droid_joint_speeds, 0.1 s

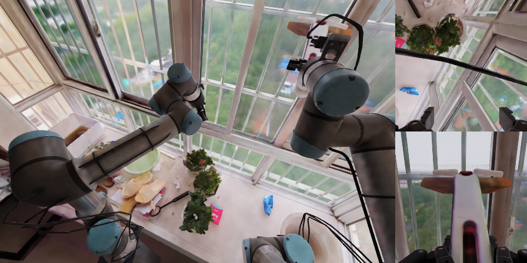R joints 97 -116 90 -139 -114 -173, 428 -307 1194, 92 -31 -24, -32 -95 0, 51. L joints 43 -87 84 -117 -89 36, 532 10 875, 36 -35 -87, 93 19 31, 88. Camera -112 27 1431, 67 2 -74, 6 -100 3

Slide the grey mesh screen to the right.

[-0.01, -0.01, 0.01, -0.01, 0.01, 0.00, 0.88, -0.05, 0.01, 0.20, -0.41, 0.05, -0.28, 0.00]
